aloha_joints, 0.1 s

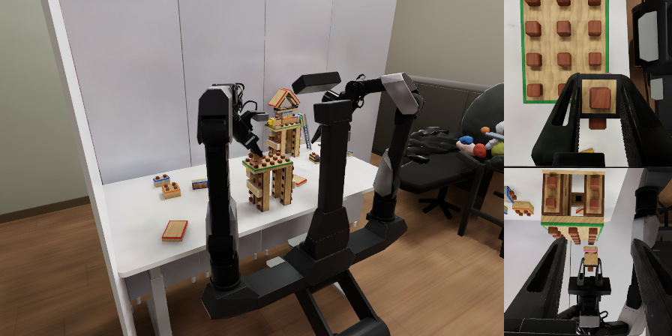R joints 20 83 -71 56 40 118, 188 -153 225, 3 70 -71, -100 4 0, 50. L joints -33 93 -90 63 -30 54, 200 105 231, -4 -60 -80, -100 6 0, 31. Camera -638 602 613, 79 -45 -41, -49 -87 0
[-0.585, 1.630, -1.569, 1.107, -0.517, 0.951, 0.32, 0.341, 1.449, -1.245, 0.978, 0.706, 2.067, 0.51]

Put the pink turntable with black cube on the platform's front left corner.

[-0.585, 1.627, -1.554, 1.093, -0.509, 0.941, 0.00, 0.341, 1.449, -1.245, 0.978, 0.706, 2.067, 0.53]
